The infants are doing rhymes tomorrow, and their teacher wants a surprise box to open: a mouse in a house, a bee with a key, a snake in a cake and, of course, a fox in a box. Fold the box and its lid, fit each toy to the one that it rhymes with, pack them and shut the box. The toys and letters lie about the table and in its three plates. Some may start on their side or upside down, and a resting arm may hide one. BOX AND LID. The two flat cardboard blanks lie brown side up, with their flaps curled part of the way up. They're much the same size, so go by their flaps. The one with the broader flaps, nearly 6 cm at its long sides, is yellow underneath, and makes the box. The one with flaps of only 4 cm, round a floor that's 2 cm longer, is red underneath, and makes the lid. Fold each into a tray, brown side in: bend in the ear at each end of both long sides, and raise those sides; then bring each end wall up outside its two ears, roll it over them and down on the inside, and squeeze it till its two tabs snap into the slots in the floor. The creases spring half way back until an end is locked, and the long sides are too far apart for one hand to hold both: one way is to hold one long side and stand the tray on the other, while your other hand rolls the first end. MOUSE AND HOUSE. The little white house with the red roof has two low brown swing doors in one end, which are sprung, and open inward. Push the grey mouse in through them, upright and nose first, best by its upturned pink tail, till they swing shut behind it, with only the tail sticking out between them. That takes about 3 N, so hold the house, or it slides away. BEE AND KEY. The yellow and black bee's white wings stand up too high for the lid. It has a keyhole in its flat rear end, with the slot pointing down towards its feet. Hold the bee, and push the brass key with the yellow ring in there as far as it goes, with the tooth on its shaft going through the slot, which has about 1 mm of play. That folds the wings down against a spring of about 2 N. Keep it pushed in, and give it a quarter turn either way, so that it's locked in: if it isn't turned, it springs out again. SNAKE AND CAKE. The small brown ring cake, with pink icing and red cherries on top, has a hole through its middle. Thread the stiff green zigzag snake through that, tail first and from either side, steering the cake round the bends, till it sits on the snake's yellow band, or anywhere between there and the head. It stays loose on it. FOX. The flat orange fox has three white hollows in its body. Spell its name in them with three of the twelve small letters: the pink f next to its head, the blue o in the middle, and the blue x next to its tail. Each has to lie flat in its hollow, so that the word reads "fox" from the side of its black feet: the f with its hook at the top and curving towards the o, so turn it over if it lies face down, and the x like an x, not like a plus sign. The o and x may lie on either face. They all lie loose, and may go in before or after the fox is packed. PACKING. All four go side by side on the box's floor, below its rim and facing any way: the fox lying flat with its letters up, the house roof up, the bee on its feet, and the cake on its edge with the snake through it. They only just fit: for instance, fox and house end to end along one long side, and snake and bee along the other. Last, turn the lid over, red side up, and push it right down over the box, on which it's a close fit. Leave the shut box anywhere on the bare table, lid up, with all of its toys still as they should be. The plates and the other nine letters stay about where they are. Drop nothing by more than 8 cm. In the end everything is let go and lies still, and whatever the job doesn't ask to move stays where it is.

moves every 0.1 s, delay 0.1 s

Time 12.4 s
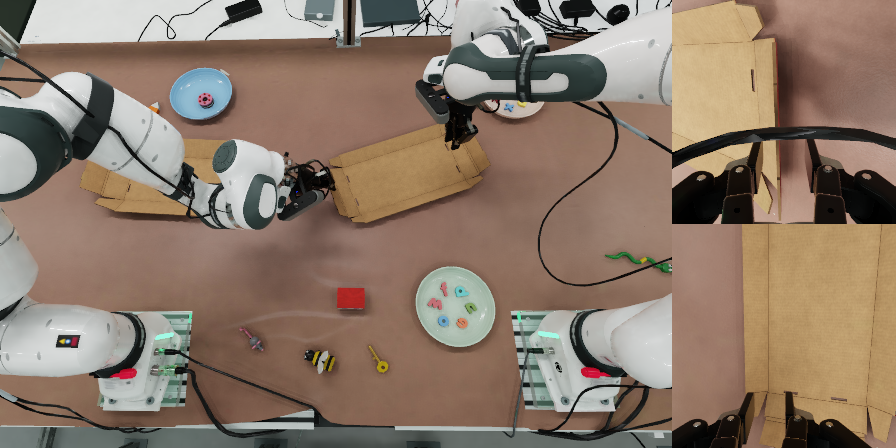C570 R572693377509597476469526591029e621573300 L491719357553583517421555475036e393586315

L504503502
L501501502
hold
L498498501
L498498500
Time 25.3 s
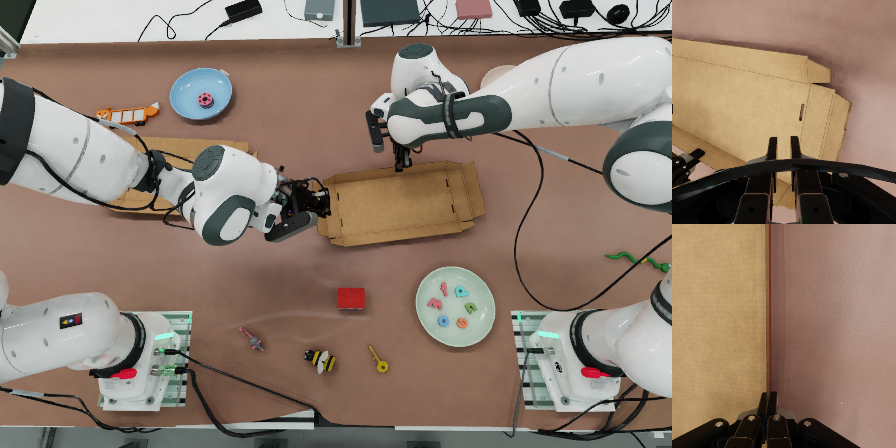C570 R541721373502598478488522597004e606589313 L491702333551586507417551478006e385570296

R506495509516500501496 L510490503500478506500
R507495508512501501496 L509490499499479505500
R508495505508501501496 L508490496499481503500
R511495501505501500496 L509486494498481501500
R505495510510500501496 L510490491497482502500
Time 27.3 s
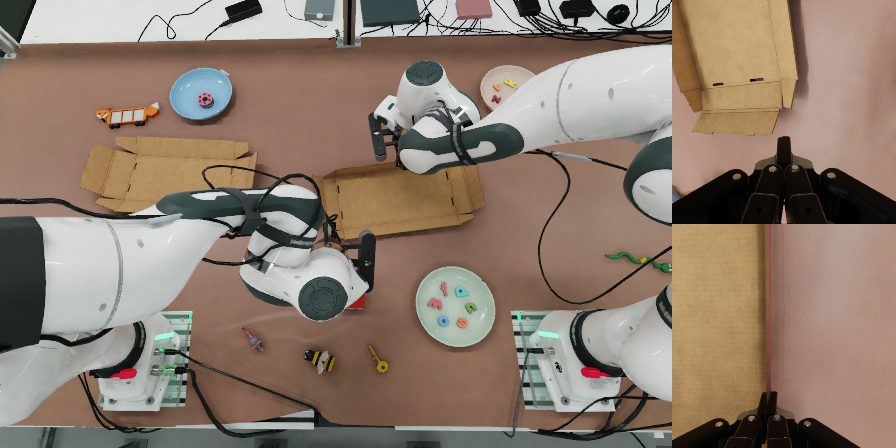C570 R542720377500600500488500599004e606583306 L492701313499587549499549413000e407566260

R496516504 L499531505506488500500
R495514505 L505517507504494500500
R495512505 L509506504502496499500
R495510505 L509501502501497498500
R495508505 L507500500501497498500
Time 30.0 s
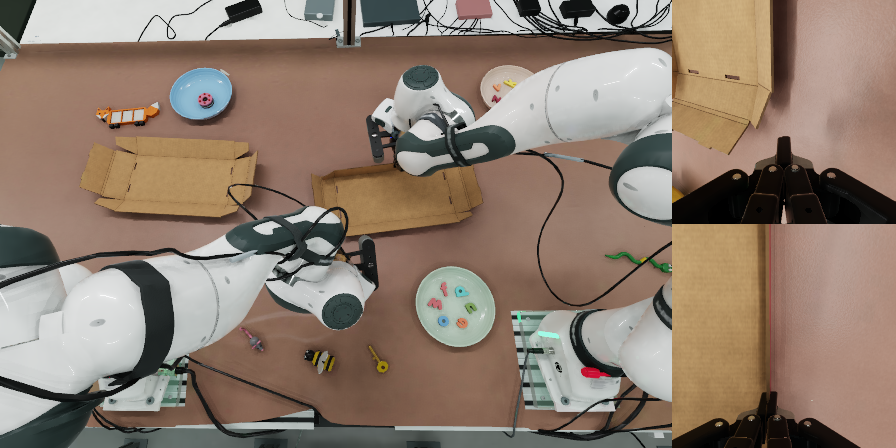C570 R540724379500600501488499599004e605586308 L492720317492584554511555417000e425576254

R501501498 L505523525
R501501498 L503511527
R501501498 L502503527
R501501498 L503495525
R501501498 L503490523498503500500
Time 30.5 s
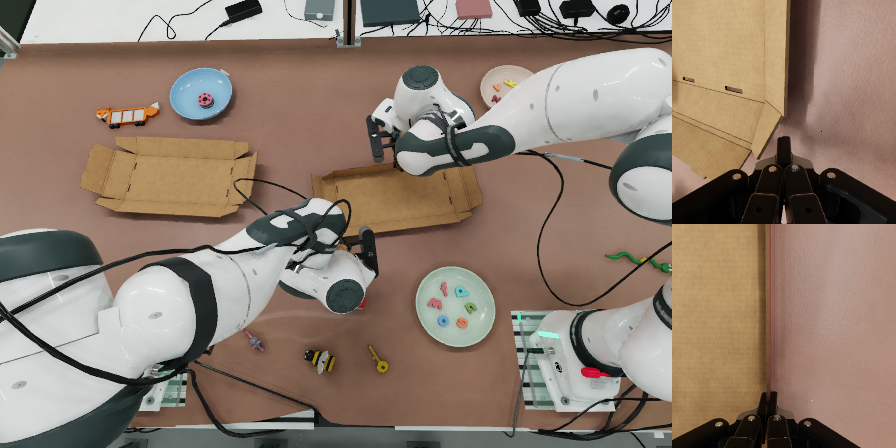C570 R540724379500600501488499599004e605586308 L493726325491583555513556418000e432582255

R501501498 L506485520498504500500
R501501498 L509481516497504500500
R501501498 L506472512493503500500
R501501498 L501464510489503499500e467474528
R501501498 L495468521485503499500e466475537
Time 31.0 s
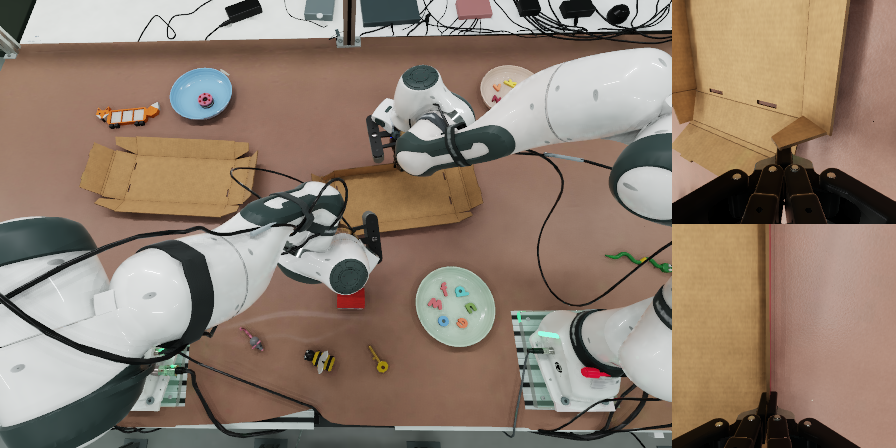C570 R540724379500600501488499599004e605586308 L495721332492584554513554417000e430581259

R501501498 L490474531482503498500
R501501498 L489481534484503498500
R501501498 L489489538485503498500
R501501498 L493495537485504497500
R501501498 L496499538484504497500
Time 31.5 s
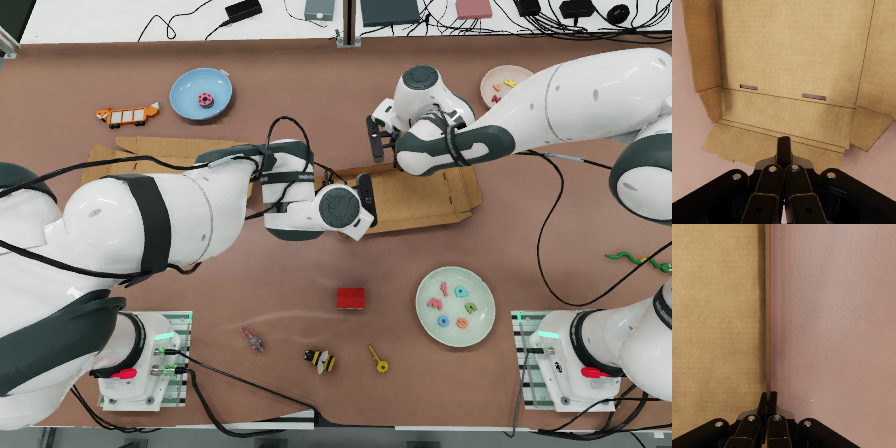C570 R540724379500600501488500599004e605586308 L492714345493593537515538408000e423576272

R501501498 L498499531488504497500
R501501498 L498500535488504498500
R501501498 L498503537487503499500
R501501498 L499505542486504499500
R501501498 L500505537489503499500
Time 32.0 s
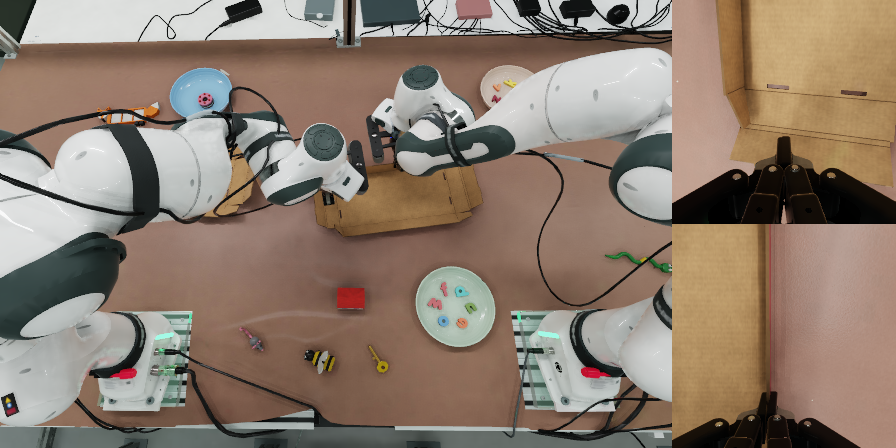C570 R540724379500600501488500599004e605586308 L489713356497598522515522404000e420577281

R501501498 L500509540489503498500
R501501498 L500512541487503498500
R501501498 L500514545485504498500
R501501498 L501526536489503498500
R501501498 L504538524494503498500
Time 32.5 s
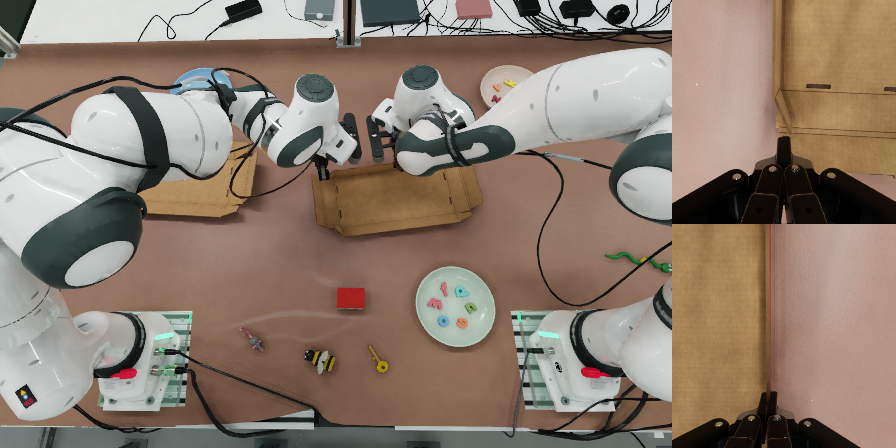C570 R540724379500600501488500599004e605586308 L486715371498600504515504401000e420583294

R501501498 L507534503497503498500
R501501498 L511523488498503499500
R501501498 L513509482499503498500
R501501498 L512500482501503498500
R501501498 L511497481501502498500
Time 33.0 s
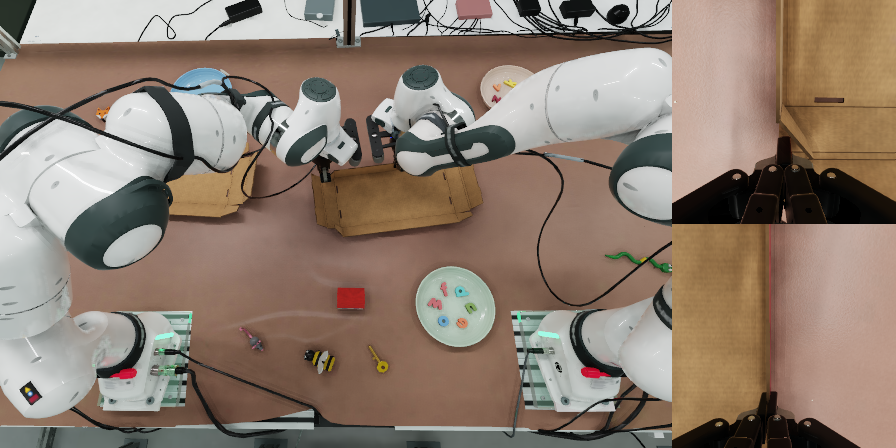C570 R540724379500600501488500599004e605586308 L487725371498600499514499401000e423590299

R501501498 L510497479e495491494
R501501498 L503478480502502497500
R501501498 L496458483503505497500
R501501498 L488457487506512495500
R501501498 L481463489509519494500
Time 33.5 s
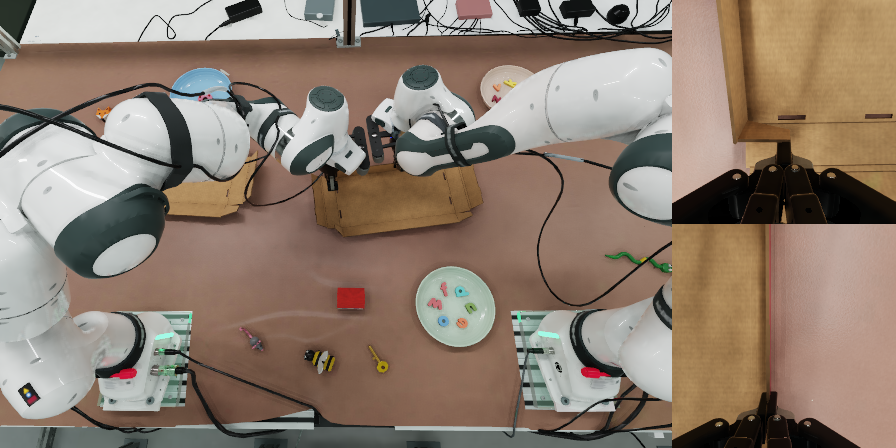C570 R540724379500600500488500599004e605586308 L492721364500600499511499401000e422587296

R501501498 L477476489510525494500
R501501498 L475487489511528494500
R501501498 L475492490511529494500
R501501498 L477493491511529493500
R501501498 L478491490511529493500
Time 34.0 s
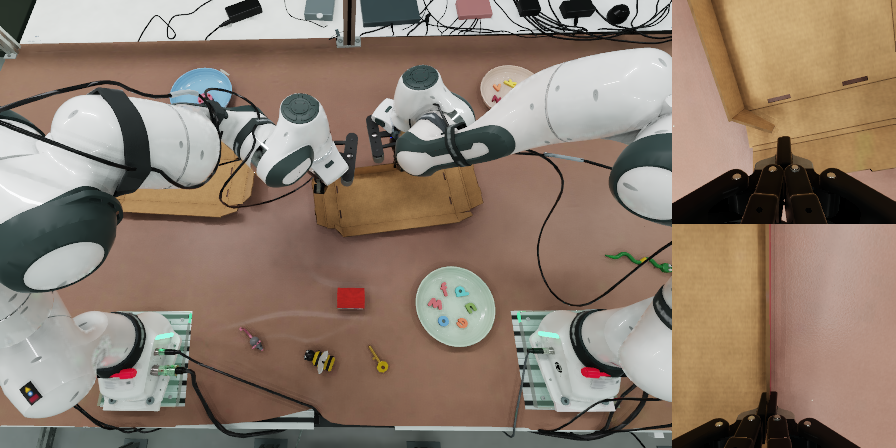C570 R540724379500600500488500599004e605586308 L489715361509599507488508401000e415579292

R501501498 L478489490511529494500
R501501498 L479487490511529494500
R501501498 L480486489511529494500
R501501498 L481486490511527494500
R501501498 L482487490510525494500
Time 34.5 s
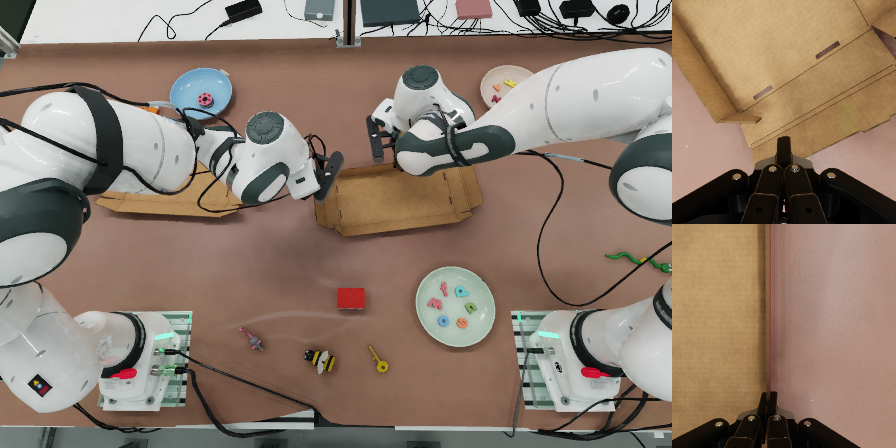C570 R540724379500600500488500599004e605586308 L484715358520597513458521412000e408575292

R501501498 L484488491508521494500
R501501498 L486488492508520495500
R501501498 L486488493508519495500
R501501498 L487488493508519495500
R501501498 L489489494507514496500
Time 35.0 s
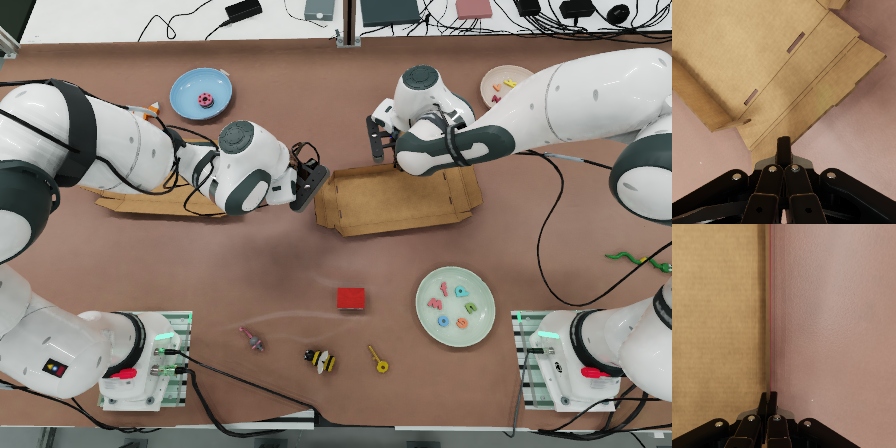C570 R540724379500600500488500599004e605586308 L480714356531594514439531427000e401573295

R501501498 L490490497506509498500
R501501498 L493492498505505499500
R501501498 L497492498504504499500
R501501498 L498491498504503499500
R501501498 L497491499503503500500
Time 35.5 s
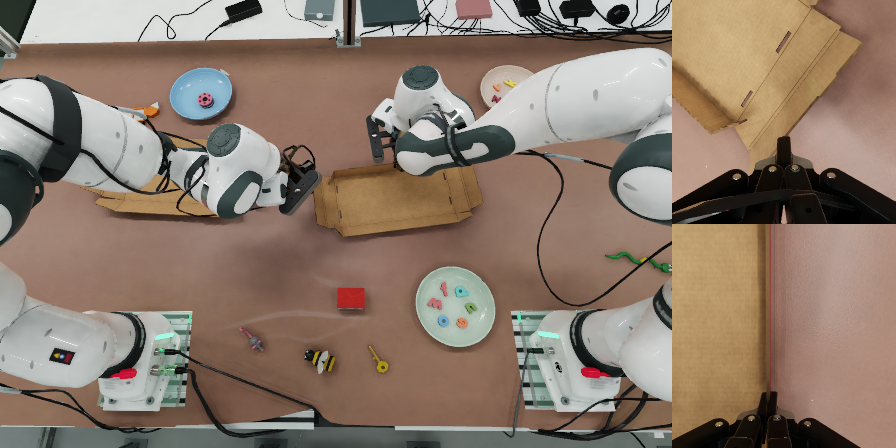C570 R540724379500600500488500599004e605586308 L479713355535593514433536435000e396572296

R501501498 L495493499503502500500
R501501498 L495494500
R501501498 L496495500
R501501498 L498497500
R501501498 L499499500
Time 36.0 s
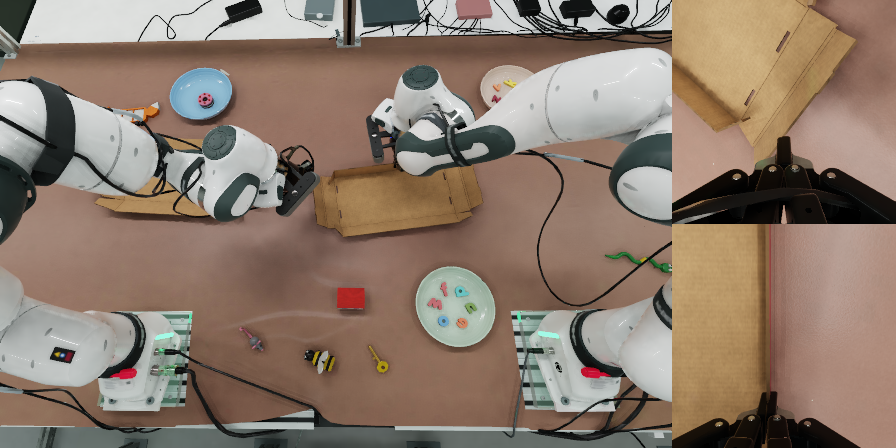C570 R540724379500600500488500599004e605586308 L478712354536592516432538437000e395571295

R501501498
R501501498
R501501498 L502502500
R501501498 L502501500
R501501498 L502501500
R501501498 L502501500
R501501498 L502501500
R501501498 L502501500
R501501498 L502501500
R501501498 L498501498502507498500
R501501498 L495500495504515496500
R501501498 L491500494507521494500
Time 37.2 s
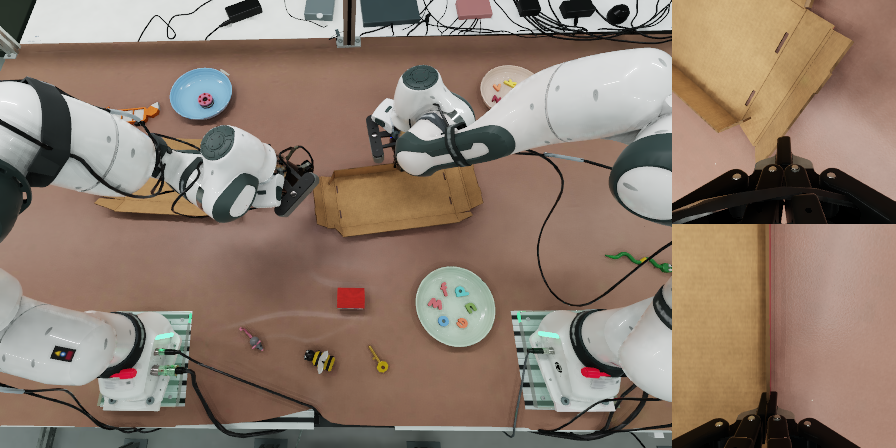C570 R540724379500600500488500599004e605586308 L478711354537592516430539440000e394571295

R501501498 L487501495508523493500
R501501498 L488502495508525492500
R501501498 L492502493508526491500
R501501498 L496503492508526490500
R501501498 L498503491508526489500
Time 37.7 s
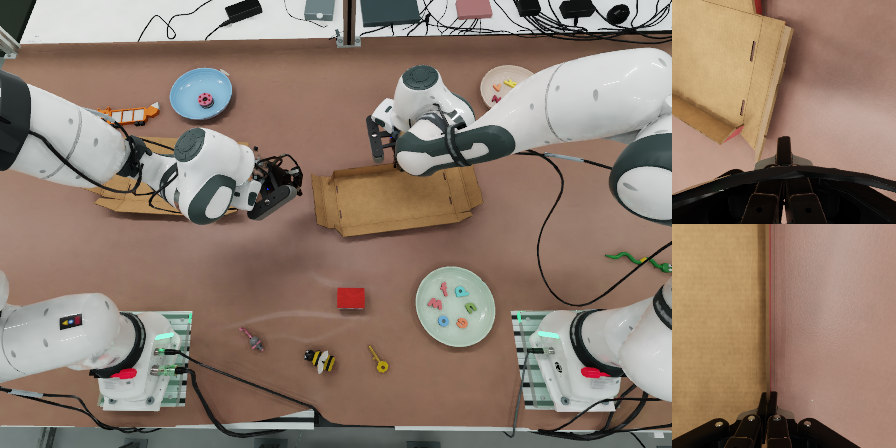C570 R540724379500600500488500599004e605586308 L472710352544589513419546464000e381572301

R501501498 L505517492505520490500
R501501498 L511530494503514491500
R501501498 L515528494502509493500
R501501498 L519535495501506495500
R501501498 L521539498500504496500
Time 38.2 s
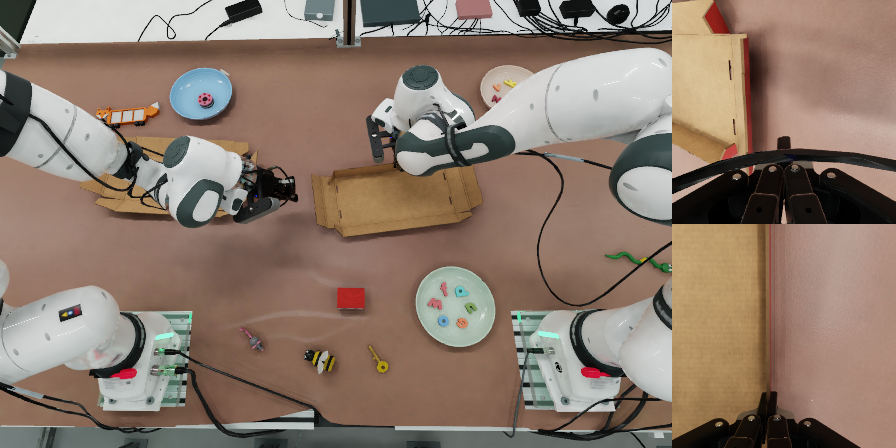C570 R540724379500600500488500599004e605586308 L468716350553585509417553486000e371580312

R501501498 L527532503501503497500
R501501498 L534523505501502496500
R501501498 L539513506501502496500
R501501498 L540507507500501496500
R501501498 L534500507500500495500
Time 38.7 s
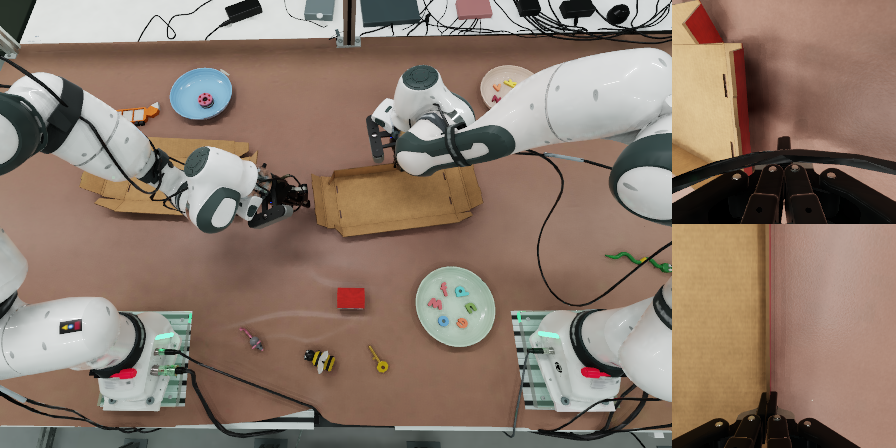C570 R540724379500600500488500599004e605586308 L477725349555583507418556490000e379588320

R501501498 L528495506499499495500
R501501498 L523492504499498494500
R501501498 L522488503499498494500
R501501498 L520488501499498492523
R501501498 L517490501498498491523
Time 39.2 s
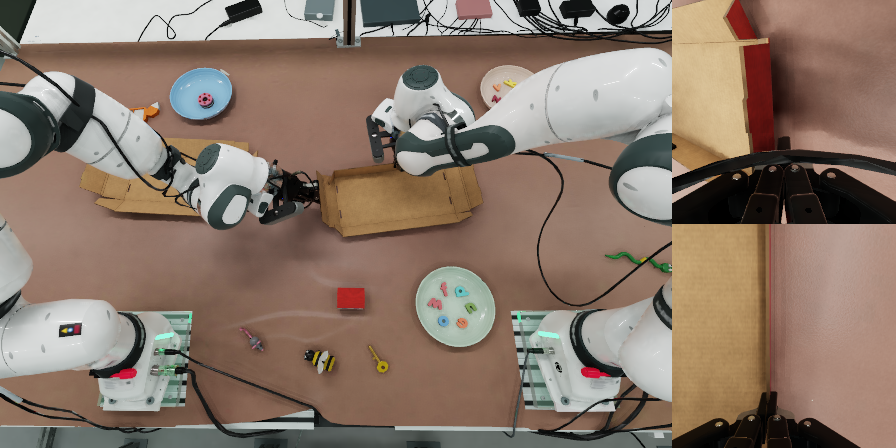C570 R540724379500600500488500599004e605586308 L485722351558581508420559493000e381590321

R501501498 L512496500498498492540
R501501498 L510501500498498494532
R501501498 L515502500498499496517
R501501498 L521501500498500497505
R501501498 L526500501498500499500
